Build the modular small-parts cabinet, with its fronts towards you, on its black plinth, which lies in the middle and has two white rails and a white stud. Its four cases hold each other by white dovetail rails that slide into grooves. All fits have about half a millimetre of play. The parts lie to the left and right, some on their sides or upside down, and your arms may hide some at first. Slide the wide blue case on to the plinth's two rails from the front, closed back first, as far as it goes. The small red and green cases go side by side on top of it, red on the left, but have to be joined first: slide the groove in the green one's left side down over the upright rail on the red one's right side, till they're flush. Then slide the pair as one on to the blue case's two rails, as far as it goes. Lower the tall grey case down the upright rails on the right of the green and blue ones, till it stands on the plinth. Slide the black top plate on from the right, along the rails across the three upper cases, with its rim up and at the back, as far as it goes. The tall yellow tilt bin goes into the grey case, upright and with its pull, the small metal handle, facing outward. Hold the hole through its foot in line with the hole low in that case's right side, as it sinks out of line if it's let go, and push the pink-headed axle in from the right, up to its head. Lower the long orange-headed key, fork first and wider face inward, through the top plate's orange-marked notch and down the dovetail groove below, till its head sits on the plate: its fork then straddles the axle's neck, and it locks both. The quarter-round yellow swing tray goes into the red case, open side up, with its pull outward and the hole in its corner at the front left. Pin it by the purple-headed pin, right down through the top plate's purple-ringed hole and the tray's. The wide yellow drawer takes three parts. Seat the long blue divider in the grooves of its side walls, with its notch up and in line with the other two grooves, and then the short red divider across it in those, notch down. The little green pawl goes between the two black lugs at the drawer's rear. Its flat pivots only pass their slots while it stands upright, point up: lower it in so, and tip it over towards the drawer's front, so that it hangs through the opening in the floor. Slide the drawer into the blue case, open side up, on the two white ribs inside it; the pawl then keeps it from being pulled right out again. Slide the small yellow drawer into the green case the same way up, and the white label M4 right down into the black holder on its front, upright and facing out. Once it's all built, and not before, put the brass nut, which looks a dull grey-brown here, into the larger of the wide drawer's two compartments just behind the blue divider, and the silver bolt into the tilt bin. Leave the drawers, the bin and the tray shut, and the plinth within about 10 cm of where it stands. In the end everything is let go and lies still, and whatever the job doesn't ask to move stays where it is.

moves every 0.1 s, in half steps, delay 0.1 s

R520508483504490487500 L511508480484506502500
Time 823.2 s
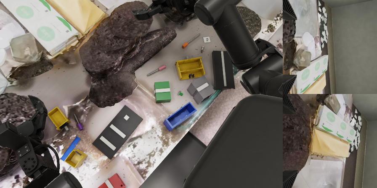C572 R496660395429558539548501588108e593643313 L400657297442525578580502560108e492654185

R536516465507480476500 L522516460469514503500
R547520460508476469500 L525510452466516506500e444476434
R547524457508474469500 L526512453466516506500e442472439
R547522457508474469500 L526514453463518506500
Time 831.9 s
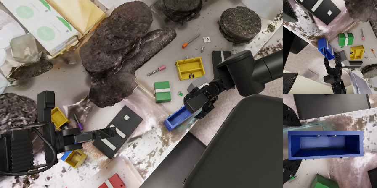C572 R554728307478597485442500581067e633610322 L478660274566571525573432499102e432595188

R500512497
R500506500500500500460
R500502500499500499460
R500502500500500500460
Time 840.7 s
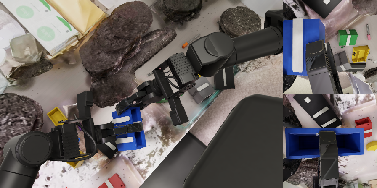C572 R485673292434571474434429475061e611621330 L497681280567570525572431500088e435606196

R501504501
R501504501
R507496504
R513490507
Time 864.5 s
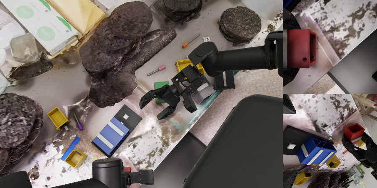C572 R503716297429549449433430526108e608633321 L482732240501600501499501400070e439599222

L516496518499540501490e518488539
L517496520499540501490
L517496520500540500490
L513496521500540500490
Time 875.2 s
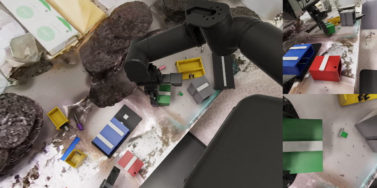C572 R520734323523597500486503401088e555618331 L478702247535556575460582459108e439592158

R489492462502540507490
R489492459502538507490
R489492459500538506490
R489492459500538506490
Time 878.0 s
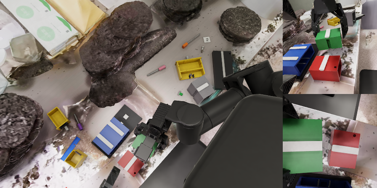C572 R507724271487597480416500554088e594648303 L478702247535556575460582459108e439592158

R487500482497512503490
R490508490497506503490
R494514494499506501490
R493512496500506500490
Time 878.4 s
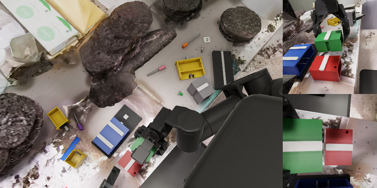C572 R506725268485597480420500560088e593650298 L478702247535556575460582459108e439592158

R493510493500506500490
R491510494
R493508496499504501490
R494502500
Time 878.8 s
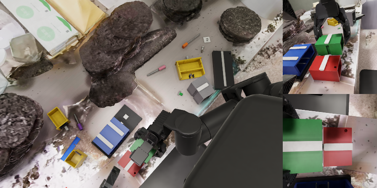C572 R505728267485597479422501563088e593651296 L478702247535556575460582459108e439592158

R494498503
R493498502
R493498502
R493498502
R493496502
R493496502
R496498501
R496498501
R494498503
R496498501
R496498501
R496498501
R496498501
R496498501
R496498501
R497498500
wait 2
R494496503501498501504
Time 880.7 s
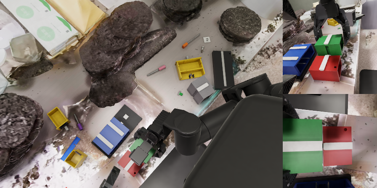C572 R505728267484597479422501563088e593651295 L478702247535556575460582459108e439592158

R490494504
R492496500
R494500494
R498504493
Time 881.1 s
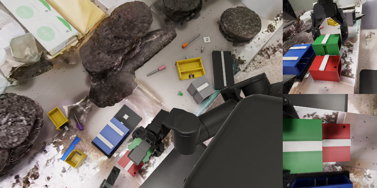C572 R503727267483597480422500562088e592651296 L478702247535556575460582459108e439592158

R500504494
R500506497
R500506497
R500504497
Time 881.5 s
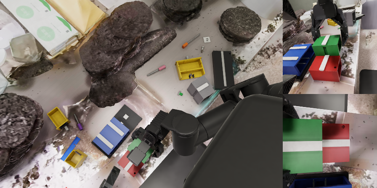C572 R503727267484597480422500562088e591652295 L478702247535556575460582459108e439592158

R499504499
R501504499
R503504497
R503506500
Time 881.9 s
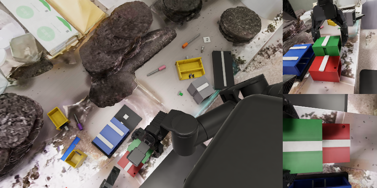C572 R502728267484597480422500562088e591652295 L478702247535556575460582459108e439592158

R503510500
R504514501
R507518501
R504512501
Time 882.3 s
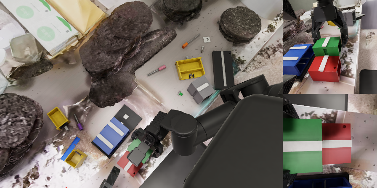C572 R502730267483597480422499562088e591652294 L478702247535556575460582459108e439592158

R504506499
hold
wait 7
R501514501
R500524500
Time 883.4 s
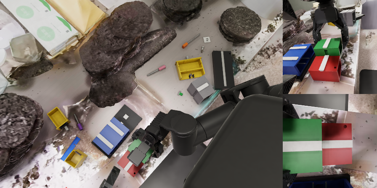C572 R503731267484597480422500562088e592652294 L478702247535556575460582459108e439592158

R501520501
R500514500
R499514501
R499514501
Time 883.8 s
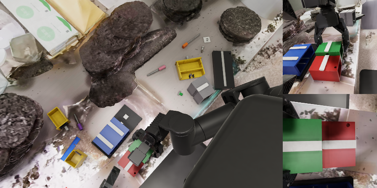C572 R503735267484597480422500562088e592652293 L478702247535556575460581459108e439592158

R499514501
R499510501
R500508500
R499510499
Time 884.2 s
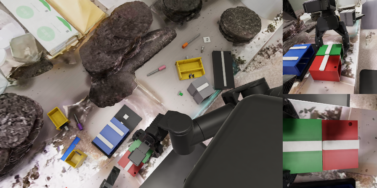C572 R503738267484597480422500562088e591652292 L478702247535556575460581459108e439592158

R499508499
hold
hold
hold
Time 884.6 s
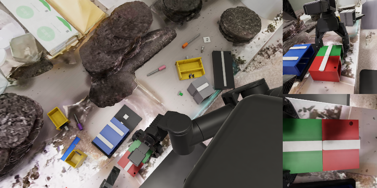C572 R503738267484597480422500562088e591653292 L478702247535556575460581459108e439592158

R501502501500500500514
R501502501500500500514
R501500501500500500512
R500500503500500500505
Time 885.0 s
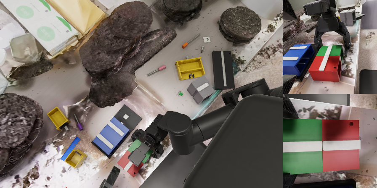C572 R503739267484597480422500562100e591653292 L478702247535556575460581459108e439592158

hold
hold
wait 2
R503486506
R504470507
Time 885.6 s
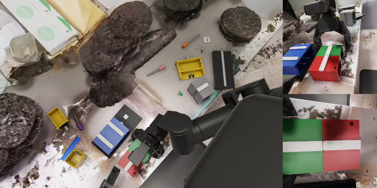C572 R503738267484597480422500562102e592652293 L478702247535556575460581459108e439592158

R507438513
R510416515
R504444510
R499482501
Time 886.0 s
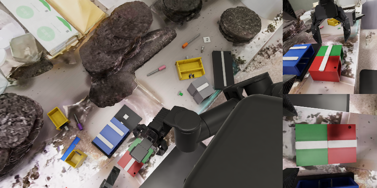C572 R505726270483597480422500562102e594651297 L478702247535556575460581459108e439592158

hold
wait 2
R496490513487498510500 L504506504489490495500
R491480527475498520500 L510514507476482490500
R492478551474504524500 L519510512476480488500
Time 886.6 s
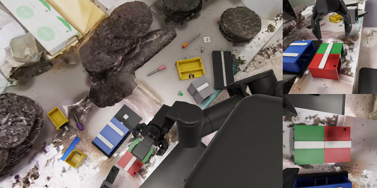C572 R504724271477593470420500561102e599649299 L478704246532562572466578448108e439592159

R494478550472504523500 L519510515476480488500
R497480550473502522500 L519512512476478488500
R494482552473502522500 L520512514476478488500
R495484551471502522500 L520514511476478488500
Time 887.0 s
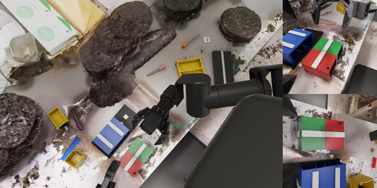C572 R501718278462578451420500561102e609644303 L480708248526573564483568429108e438593162

R495486551472502523500 L520512514476480488500
R495486551473504522505 L521512512474478489500
R495486548472502520505 L519510515476476490500
R492484548471502522506 L523512514477476489500
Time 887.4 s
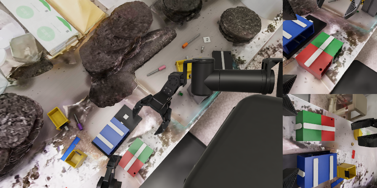C572 R500714286450558435420500561104e609643305 L483711250521582553502554416108e436596168

R487482548472502523500 L521512512477476492500
R492492531485502513500 L521512512479476493500
R493500516 L523512514479476493500
R496498501 L520512514477474495500
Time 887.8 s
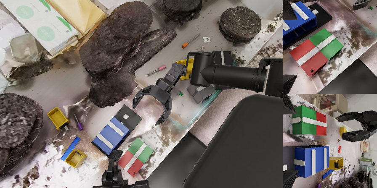C572 R499712292445544429421499561107e604644306 L485715251516590541521537410108e436602176

L521510515479472496500e509550539
L523512517480472497500e516556538
L524514515482472496500
L524512515483472497500
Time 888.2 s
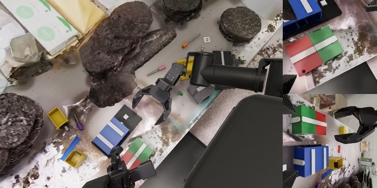C572 R499712292444544429421499561107e604644306 L489718253510595528541522411108e438612185

L516514515480470500500
L520514517480468500500
L519514518482468502500
L516508512490482499500
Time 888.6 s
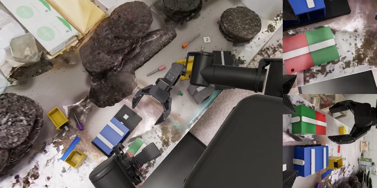C572 R499712292444544429421499562107e604644306 L491721254504599515560509421108e445624193

L511508511493484499500
L506510506489480503500
L514510508487480502500
L516510510489480500500e507498562
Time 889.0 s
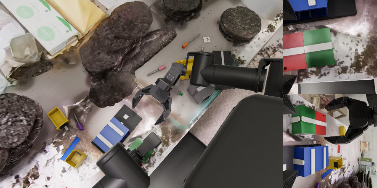C572 R499712292444544429421499562107e604644306 L495723255503600507569503428108e451632199

L499506518489480503500
L497506520489478503500
L499506513493486504500
L496502507497496503500
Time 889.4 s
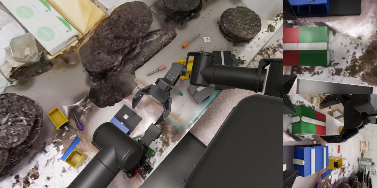C572 R499712292444544429421499562107e604644306 L495725257500600500578500438108e453632208

Le494492509
hold
hold
hold
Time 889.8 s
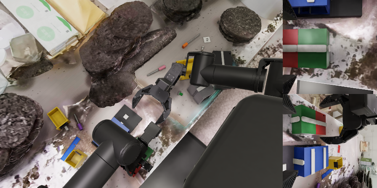C572 R499712292444544429421499562107e604644306 L495725257500600500578500438108e453631210

hold
L501522499
L503542497
L501532493
L501526496e490482519
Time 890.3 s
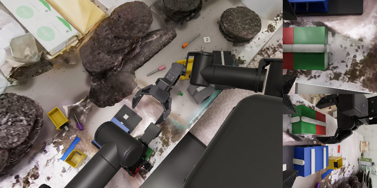C572 R499712292444544429421499562107e604644306 L495730257500600500578500437108e453631211

L500528500e489480523
L490526499
L494522497
L500514500
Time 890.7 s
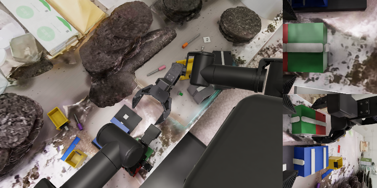C572 R499712292444544429421499562107e604644306 L495735257500600500578500437108e452629214

L501512499e495488514
L501512499e495486517
L494514500
L496516499
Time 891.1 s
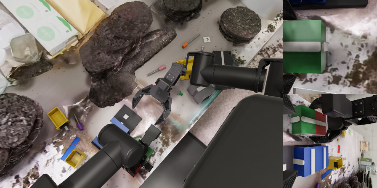C572 R499712292444544429421499562107e604644306 L495738257500600500578500437108e452628216

L500512500
L500506497500500500460
L501502499500500500460
L501500499500500500460
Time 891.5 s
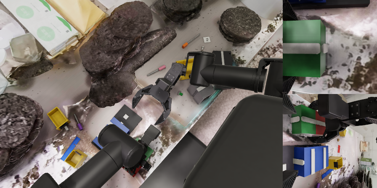C572 R499712292444544429421499562107e604644306 L495739257500600500578500438088e452628216

L501500499500500500460
L501500499500500500460
L501500499500500500460
hold
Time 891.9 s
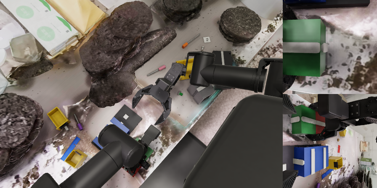C572 R499712292444544429421499562107e604644306 L495739257499600500578500438088e451627216

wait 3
L496468504
L492434509
L472414534
L456412552
L460446542e469438526
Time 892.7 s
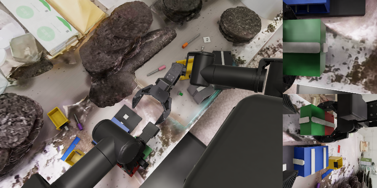C572 R499712292444544429421499562107e604644306 L491725260500600499578499438088e448622217

L476480527e481452526
L482500510
L485502510500502500490
L490500510
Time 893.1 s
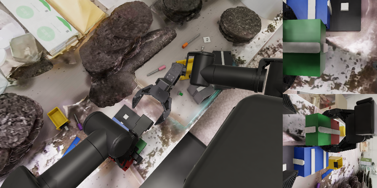C572 R499712292444544429421499562107e604644306 L488723263500600500578499437088e445616220

L494498509
L497498506e497486509
L499498504e497488509
L496498504
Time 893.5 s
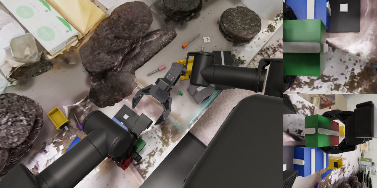C572 R499712292444544429421499562107e604644306 L487723264501600500578499437088e445614221

L496498504
L497498503
L497498503
L497498503
L497498503
L499498504
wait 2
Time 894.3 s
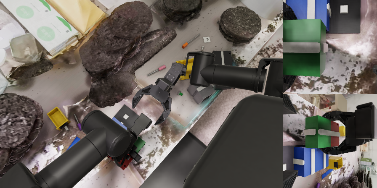C572 R499712292444544429421499562107e604644306 L487723264500600500578500437088e445614221

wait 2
L500498500500500500507
L500498500499500501500
L497502503
L496506507
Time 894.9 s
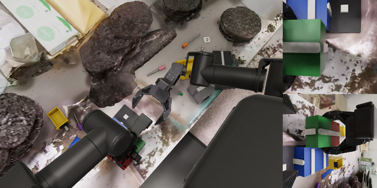C572 R499712292444544429421499562107e604644306 L487723264500600499578500437088e445613222

L494506506e497486511
L494504503e497482511
L492500503
L493500502
